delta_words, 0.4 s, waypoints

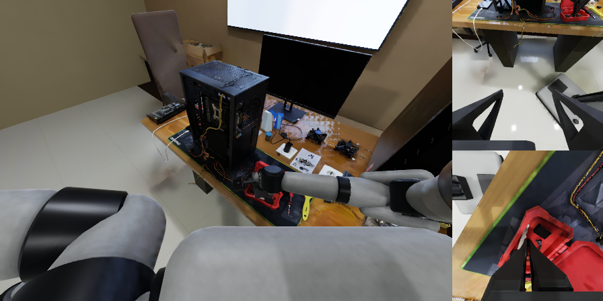R 141 607 335, 5 100 8, -1 -8 100, 4. L -336 546 139, 48 61 63, 79 0 -61, 89. Base. Camera 634, 0 72 70, 100 0 0

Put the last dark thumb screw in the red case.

R up 1 away 2 tipaway 0 open 12 L right 0 open 1 B500500500
